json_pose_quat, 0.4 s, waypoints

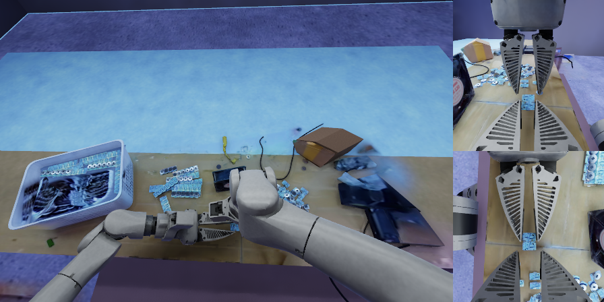R 545 -27 51, 0 1 -100, 100 10 0, 41. L 540 19 37, 10 -90 -43, -99 -11 0, 26. Camera 394 -9 759, 52 6 -85, 4 -100 -4
{"right": {"position": [0.545, -0.027, 0.051], "rotation": [0.006, -0.671, -0.741, -0.005], "gripper": 0.041}, "left": {"position": [0.540, 0.019, 0.037], "rotation": [0.358, 0.629, -0.563, 0.398], "gripper": 0.026}}

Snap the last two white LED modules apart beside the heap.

{"right": {"position": [0.543, -0.019, 0.047], "rotation": [0.001, -0.674, -0.739, -0.003]}, "left": {"gripper": 0.000}}
